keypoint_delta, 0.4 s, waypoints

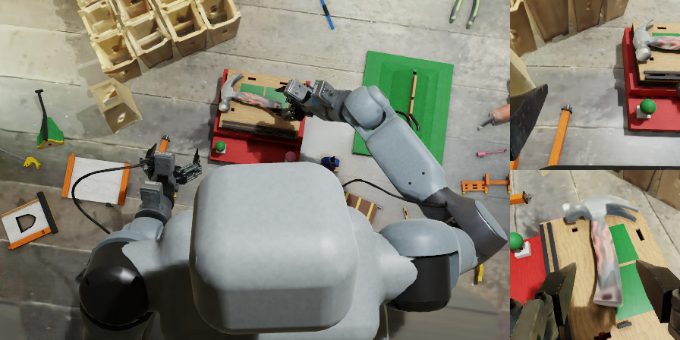R 50 1377 420, -66 70 28, 38 -1 92, 54. L -191 1308 281, 12 59 80, 99 -3 -12, 101. Camera 1544, 0 99 17, 100 0 0

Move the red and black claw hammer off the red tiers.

R453530530504502484489504480
